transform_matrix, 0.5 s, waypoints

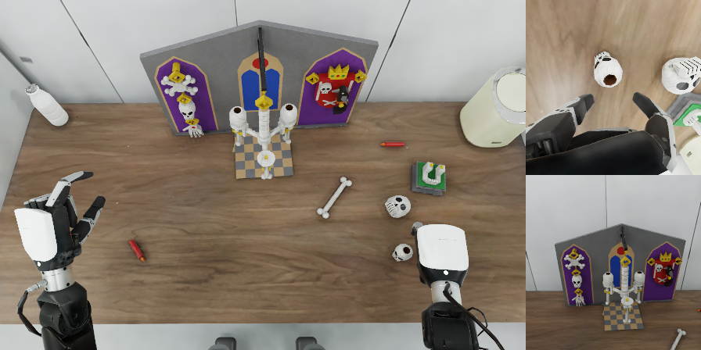R 323 -348 55, 19 -25 -95, 98 11 17, 49, tips -11 119 180, -8 190 174, -12 129 110, -34 125 105, -51 127 109. L 398 317 233, 75 -58 -32, 45 9 89, 48, tips 56 121 171, 51 191 164, 41 131 105, 62 128 97, 78 128 96. Camera 149 0 849, 41 0 -91, -1 -100 0
right matrix: -0.062 0.979 0.193 0.323 0.961 0.111 -0.254 -0.348 -0.270 0.170 -0.948 0.055; gripper: 0.049; thumb: -0.011 0.119 0.180; index: -0.008 0.190 0.174; middle: -0.012 0.129 0.110; ring: -0.034 0.125 0.105; little: -0.051 0.127 0.109
left matrix: 0.490 0.449 0.748 0.398 0.808 0.089 -0.583 0.317 -0.328 0.889 -0.319 0.233; gripper: 0.048; thumb: 0.056 0.121 0.171; index: 0.051 0.191 0.164; middle: 0.041 0.131 0.105; ring: 0.062 0.128 0.097; little: 0.078 0.128 0.096

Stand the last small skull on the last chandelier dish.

right matrix: -0.063 0.982 0.177 0.318 0.962 0.107 -0.252 -0.327 -0.266 0.154 -0.952 0.027; gripper: 0.056; thumb: -0.011 0.120 0.180; index: -0.008 0.189 0.174
left matrix: 0.489 0.448 0.748 0.398 0.808 0.090 -0.582 0.318 -0.328 0.889 -0.318 0.233; gripper: 0.056
